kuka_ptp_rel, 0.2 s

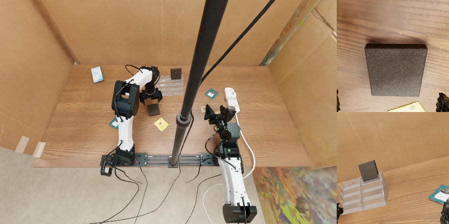R joints 0 2 1 0 -9 20, 242 -220 202, 99 15 -3, 13 -93 -35, 86. L joints -17 120 94 -70 2 -28, 355 139 76, -12 0 -99, 20 -98 -2, 85. Camera -170 41 899, 48 -1 -88, -1 -100 1

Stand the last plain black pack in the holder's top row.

L: PTP_REL {A1 -0.06, A2 0.14, A3 0.29, A4 -0.21, A5 -0.24, A6 -0.11}
L: GRIP(85.6)
